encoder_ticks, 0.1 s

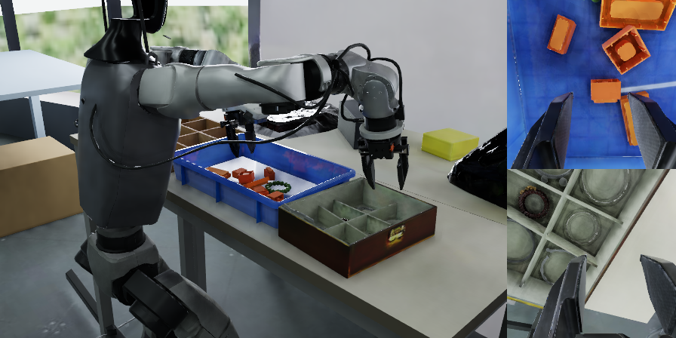R joints -79 -93 71 11 37 62 56, 269 -365 127, 22 -6 -97, 44 -88 16, 39. L joints -86 42 -72 -4 -35 67 -52, 283 34 71, 1 -25 -97, -100 -6 1, 40. Camera -386 -800 454, 59 71 -37, 77 -64 0
1145,991,2852,2178,2473,2752,2691,39,1065,2526,1233,2001,1648,2810,1455,40

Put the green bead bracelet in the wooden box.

1145,991,2852,2178,2473,2752,2691,40,1005,2424,1244,2123,1650,2798,1418,22
